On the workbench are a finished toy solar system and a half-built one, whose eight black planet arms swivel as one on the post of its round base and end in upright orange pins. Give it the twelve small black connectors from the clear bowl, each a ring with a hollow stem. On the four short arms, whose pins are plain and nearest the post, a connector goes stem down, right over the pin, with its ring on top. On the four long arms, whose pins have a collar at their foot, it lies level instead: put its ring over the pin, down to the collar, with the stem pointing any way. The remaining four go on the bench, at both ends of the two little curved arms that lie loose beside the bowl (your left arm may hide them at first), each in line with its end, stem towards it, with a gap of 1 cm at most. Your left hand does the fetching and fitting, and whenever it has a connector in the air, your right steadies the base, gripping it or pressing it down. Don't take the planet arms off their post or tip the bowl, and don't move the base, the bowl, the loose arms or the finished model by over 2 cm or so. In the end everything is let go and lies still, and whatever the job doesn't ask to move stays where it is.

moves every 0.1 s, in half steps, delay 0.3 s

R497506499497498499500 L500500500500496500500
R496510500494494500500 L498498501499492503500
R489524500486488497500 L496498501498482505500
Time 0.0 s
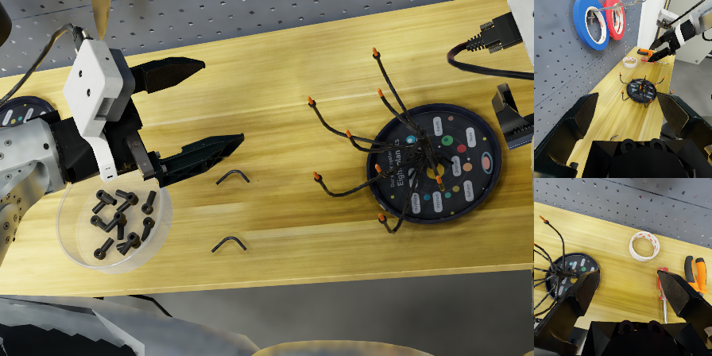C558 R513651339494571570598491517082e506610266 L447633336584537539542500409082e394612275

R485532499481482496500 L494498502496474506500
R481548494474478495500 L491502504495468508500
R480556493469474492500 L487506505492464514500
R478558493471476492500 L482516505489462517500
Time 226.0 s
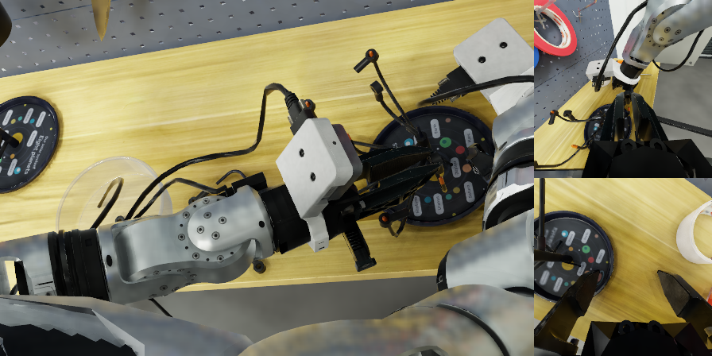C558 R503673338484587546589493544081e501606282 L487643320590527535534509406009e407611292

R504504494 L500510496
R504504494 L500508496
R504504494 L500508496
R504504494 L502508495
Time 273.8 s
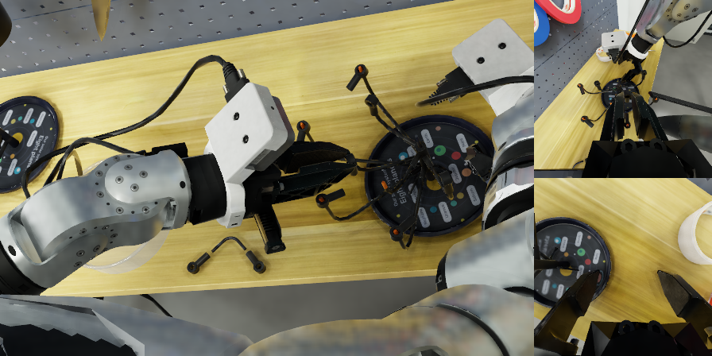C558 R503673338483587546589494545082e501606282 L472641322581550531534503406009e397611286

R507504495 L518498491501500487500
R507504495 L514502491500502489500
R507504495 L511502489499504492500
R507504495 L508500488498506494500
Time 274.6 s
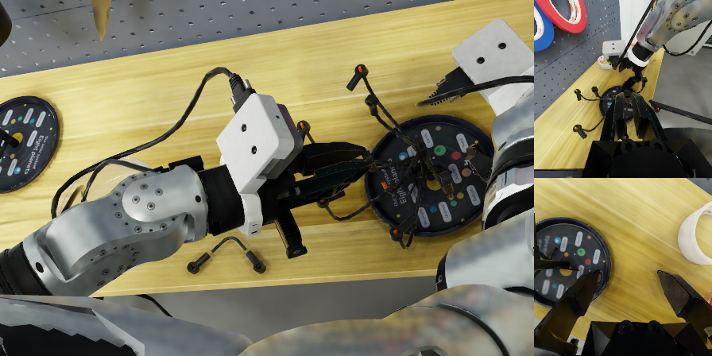C558 R503673338483587546589494545082e501606282 L474643322584543533535502406009e399613283

R507504495 L509490490
R507504495 L509490490
R507504495 L507492491
R507504495 L504496494
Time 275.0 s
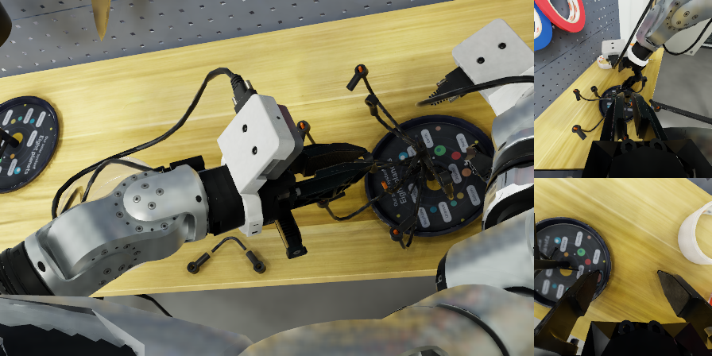C558 R503673338483587546589494545082e501606282 L474643322585543532535502406009e399613283

R509504495 L503500497
R507504495
R507504495
R507504495
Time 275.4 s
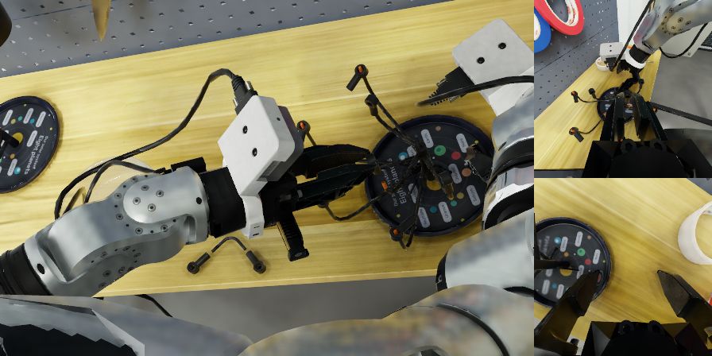C558 R503673338483587546589494545082e501606282 L475642321585541532534501406009e399613283

R507504495
R507504495
R507504495 L499502498
R507504495 L501504497
R507504495 L503506497
R507504495 L501510497
R507504495 L500512500500502500500
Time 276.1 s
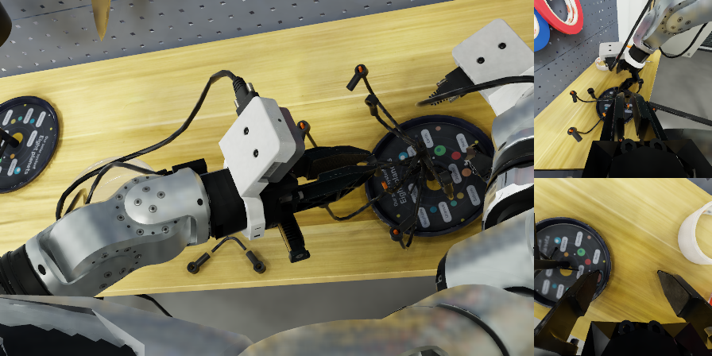C558 R503673338483587546589494545082e501606282 L475642321585542531534501406009e399613283

R507504495 L500512500
R507504495 L500508500
R507504495
R507504495
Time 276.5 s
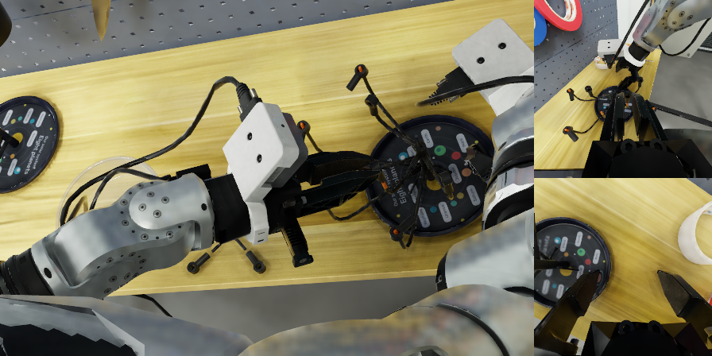C558 R503673338483587546589494545082e501606282 L475644320585542531534499406009e399613282

R507504495
R507504495
R507504495
R507504495
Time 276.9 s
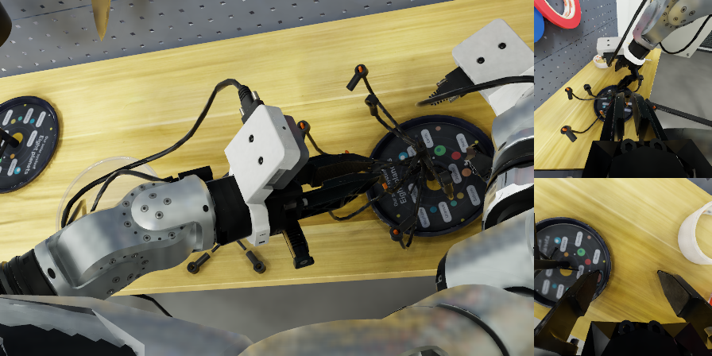C558 R503673338483587546589494545082e501606282 L475645320586541531534500406009e400613282

R507504495
R507504495
R507504495
R509504495
R507504495 L500502500
R507504495
R507504495 L500504500
R507504495 L502504499
R507504495 L502506499
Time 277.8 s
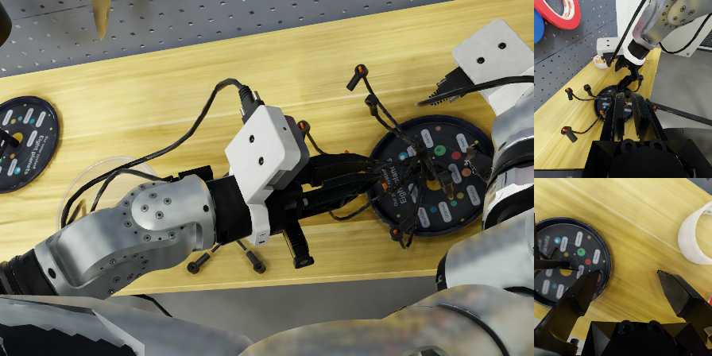C558 R503673338483587546589494545082e501606282 L475645320586542531534500406009e400613282

R507504495 L500506500
R507504495 L500506500
R507504495 L500506500
R507504495 L500508500
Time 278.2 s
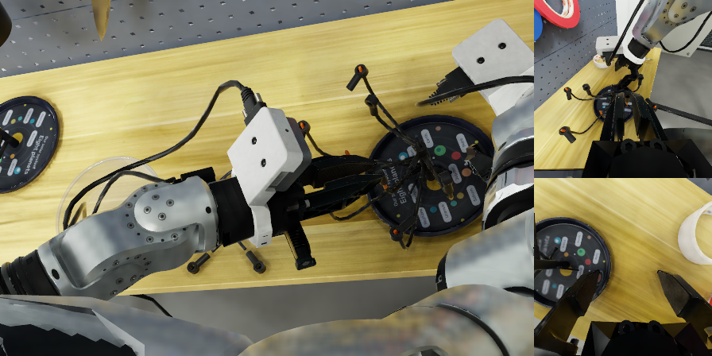C558 R503673338483587546589494545082e501606282 L476646320586541531534500406009e400614282

R507504495 L500510500
R507504495 L500512500
R507504495 L500516500
R507504495 L500512500
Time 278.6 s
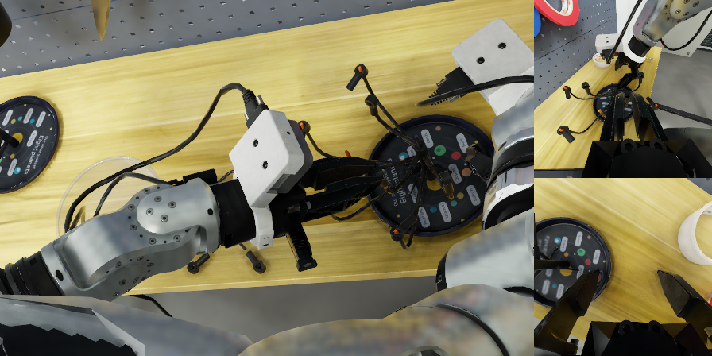C558 R503673338483587546589494545082e501606282 L476647320586541531534500406009e400614282

R507504495 L498510501
R507504495 L496514501
R509504495 L500500500500500500500
R507504495 L500500500
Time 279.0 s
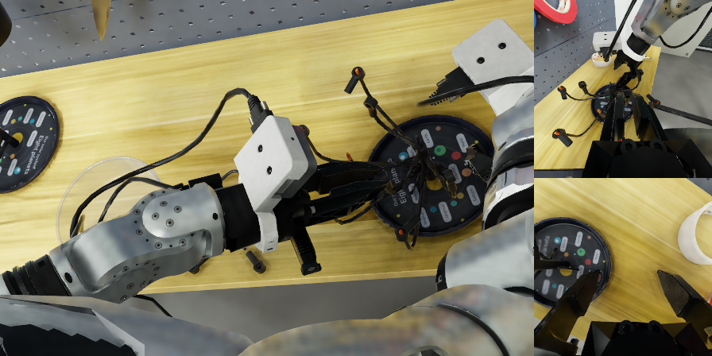C558 R503673338483587546589494545082e501606282 L476648320587540530533500406009e401614282

R507504495
R507504495
R507504495
R507504495 L500500500500500500509
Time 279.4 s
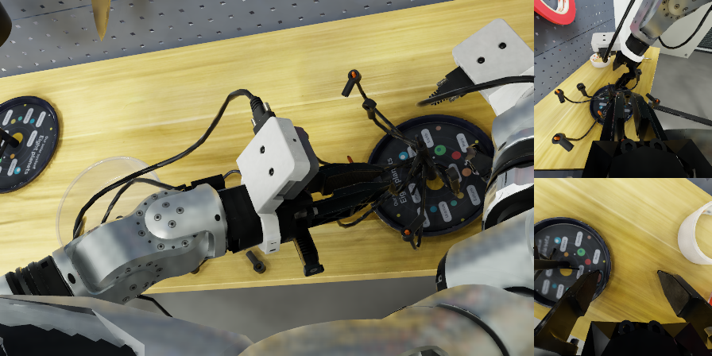C558 R503673338483587546589494544082e501606282 L477648320587540530533500405009e402614282

R507504495 L500500500499500498509
R507504495 L500500500500500500506
R507504495
R507504495
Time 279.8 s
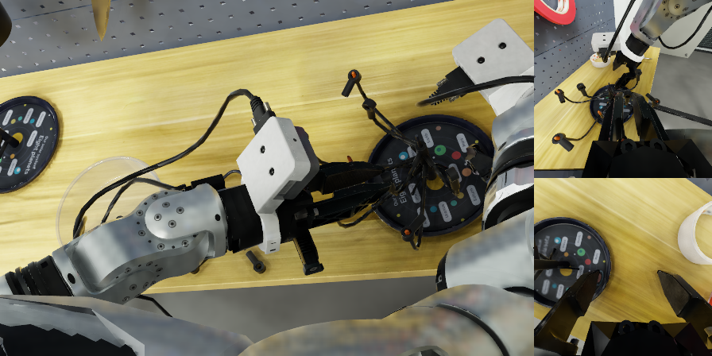C558 R503673338483587546589494544082e501606282 L477648320587540530533500405017e402614282

R507504495
R507504495 L500496500
R507504495 L500492500
R507504495 L498482501
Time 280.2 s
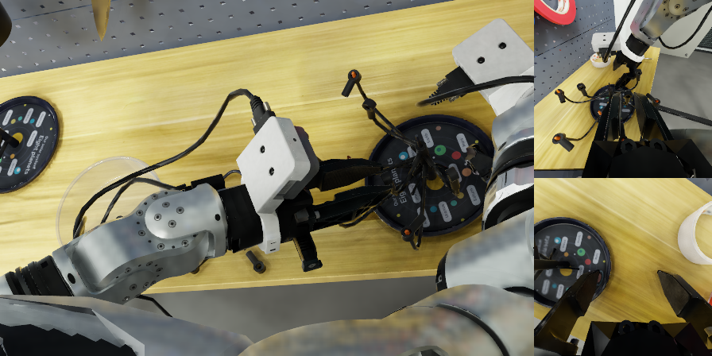C558 R503673338483587546589494544082e501606282 L477648320587540530533500406017e401614282

R507504495 L494474502
R507504495 L472476506500492500500
R507504495 L455480511498486501500
R507504495 L435490514496480501500
